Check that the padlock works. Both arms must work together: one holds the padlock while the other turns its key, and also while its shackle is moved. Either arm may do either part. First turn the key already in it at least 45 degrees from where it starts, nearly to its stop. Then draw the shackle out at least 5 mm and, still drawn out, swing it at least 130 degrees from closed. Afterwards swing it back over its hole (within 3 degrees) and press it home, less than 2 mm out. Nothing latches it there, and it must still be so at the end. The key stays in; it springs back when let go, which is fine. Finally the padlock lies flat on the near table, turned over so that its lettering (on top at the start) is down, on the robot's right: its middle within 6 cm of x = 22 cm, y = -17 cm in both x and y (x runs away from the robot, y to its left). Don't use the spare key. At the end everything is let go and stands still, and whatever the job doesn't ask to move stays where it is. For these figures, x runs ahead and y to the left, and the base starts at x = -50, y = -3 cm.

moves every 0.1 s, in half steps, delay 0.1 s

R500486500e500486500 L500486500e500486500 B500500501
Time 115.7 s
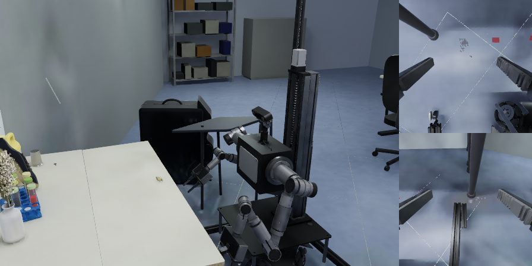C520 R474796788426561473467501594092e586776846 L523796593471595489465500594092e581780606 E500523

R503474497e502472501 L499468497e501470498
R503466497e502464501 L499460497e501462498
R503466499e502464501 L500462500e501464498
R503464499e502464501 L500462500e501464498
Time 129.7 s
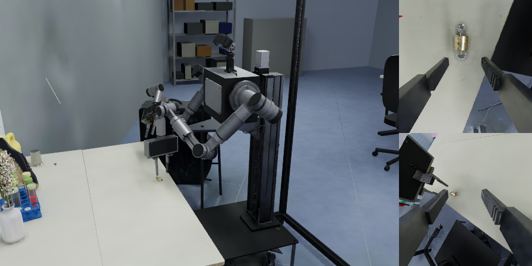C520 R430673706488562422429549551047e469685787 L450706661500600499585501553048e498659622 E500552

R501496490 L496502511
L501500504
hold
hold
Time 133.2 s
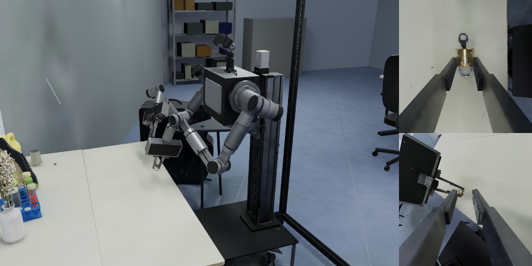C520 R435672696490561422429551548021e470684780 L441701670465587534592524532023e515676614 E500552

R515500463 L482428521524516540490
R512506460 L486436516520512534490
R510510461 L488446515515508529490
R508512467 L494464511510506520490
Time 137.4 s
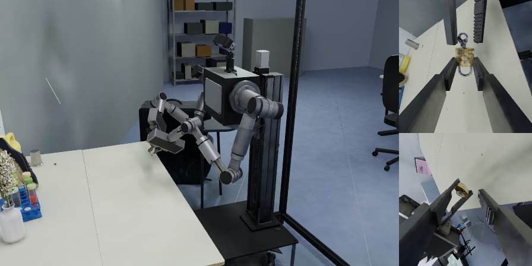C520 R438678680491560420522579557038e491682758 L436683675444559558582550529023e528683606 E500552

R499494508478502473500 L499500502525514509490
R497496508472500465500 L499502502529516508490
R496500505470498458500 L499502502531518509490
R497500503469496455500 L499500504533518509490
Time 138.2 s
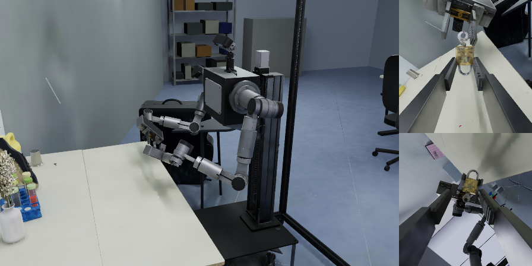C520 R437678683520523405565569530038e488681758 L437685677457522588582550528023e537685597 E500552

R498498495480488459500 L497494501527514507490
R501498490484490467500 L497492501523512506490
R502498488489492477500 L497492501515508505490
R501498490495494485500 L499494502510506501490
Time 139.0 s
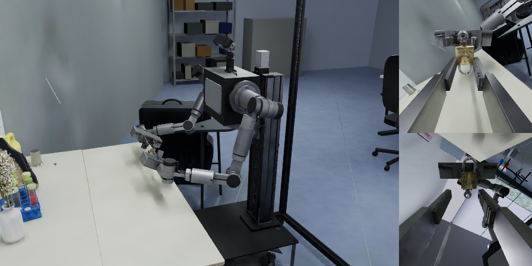C520 R437679680533500406582549529038e481679759 L436685677467501594582549528023e532683601 E500552

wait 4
R504502495
R508504490
R512504485500500500494
R513502481500500500494
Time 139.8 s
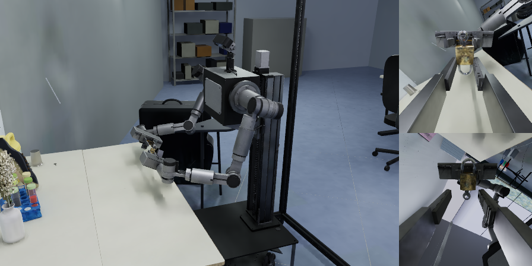C520 R437679679533499406582550528037e481679758 L436684677467501594582549529023e532683601 E500552

R510502482
R505500485
R503500492
hold
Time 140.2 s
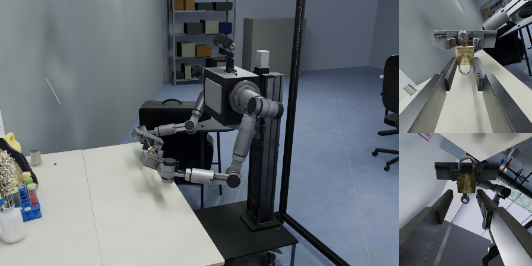C520 R439679676533499405582550528033e483678757 L436684677467501594582549529023e532683601 E500552

hold
hold
R500500500500500500467
R500500500500500500467
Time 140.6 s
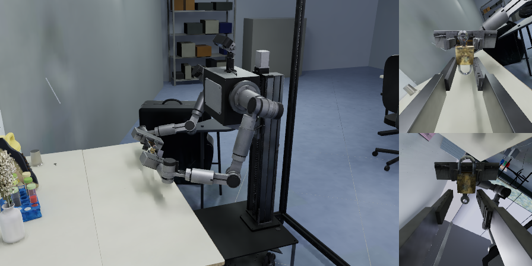C520 R439679676533499406582550528028e483678757 L436684677467501594582549529023e532683601 E500552

R500498500500500500478
R500498500500500500479
R500500500500500500479
L501500498500500500517
L502500494500500500516
L506500483500500500512
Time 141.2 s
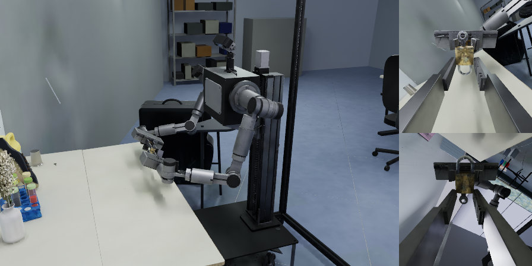C520 R439679676533499406582550528022e483678757 L436684677467500594582549529032e532683601 E500552

L507500475
L511500462
R500500500501500504490 L516498455
R498500499498502523490 L515498457496498505500
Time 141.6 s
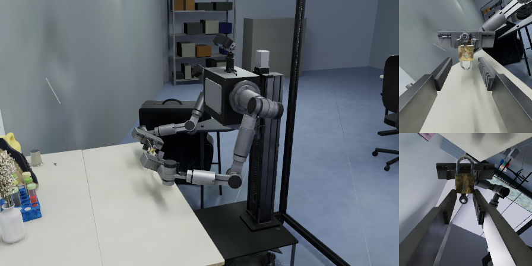C520 R439679676533500406582550528022e483679757 L438683671467500594582549529038e534683598 E500552

R498502499497504537490 L515498463492498510500
R497504501498506561490 L512498477485496518500
R497504501496506577490 L511496487478494526500
R496504501499502593490 L510492497466494537500
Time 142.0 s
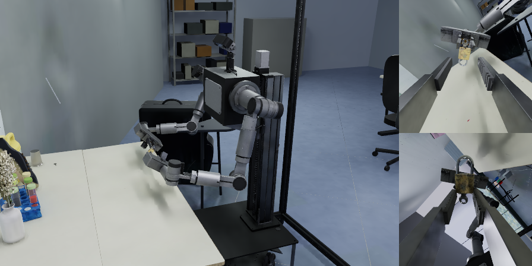C520 R439680676528509405560576525022e486680758 L441682665465504594576560526038e538684595 E500552

R496504501501498606490 L509490503459494545500
R495506502504492609490 L509490503455496550495
R495506502509488607490 L509490503450498550495
R492506504511482608490 L509488503449500550490
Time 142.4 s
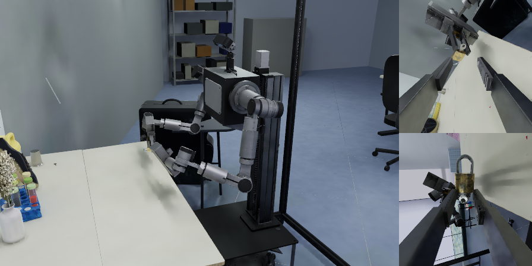C520 R438680676517528405487596526022e489683762 L443680665458519589550587505035e543685593 E500552

R494506504513478606490 L509488503449504550492e507502498
R494506504518474604490 L509488503447506547490e494498498
R495506502521470603490 L509486503446508545492
R492504504526464600490 L509486505447512541495
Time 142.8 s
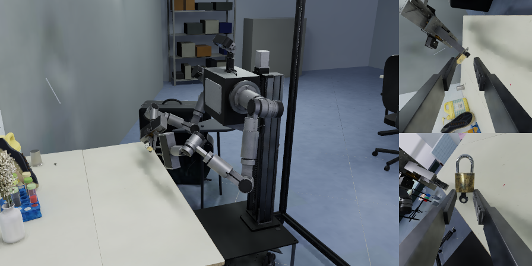C520 R438682677503547412419553525022e486686769 L445677666450535579515594468024e543684591 E500552

R492504504529460597490 L508486503448514539500
R490502503531456592490 L508488503457512532500
R492504504533454588490 L506490502466510524500
R492502504530460572490 L501498504478506515500
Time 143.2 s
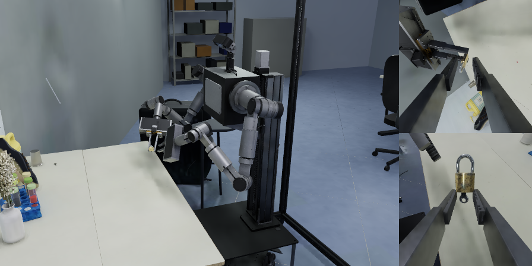C520 R436683677490562422401483499022e475685775 L447675667447548570489578438022e539682589 E500552

R495500502526468554490 L495502507486504510500
R495498502517478536490 L490508511494502504500
R496500501512486521490 L486510514
R498500499505494510490 L489510513
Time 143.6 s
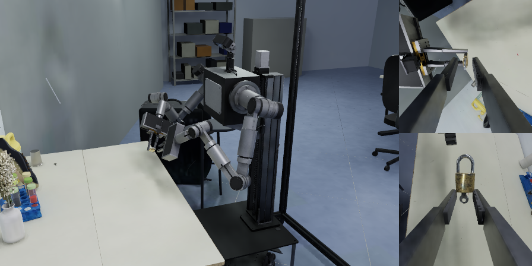C520 R436683677482569430416452475022e465681776 L446677669446551566482570431022e536681589 E500552

L492506510
L496502505
hold
hold
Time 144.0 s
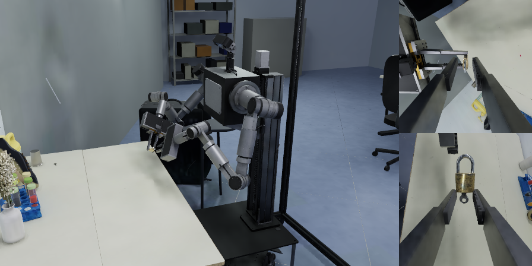C520 R435683677481570431418450473022e464680776 L445678670446551566482570431022e535682591 E500552

hold
L495502502
L492504506
L486504510500500500495
L483506513500500500495
L486504510500500500495
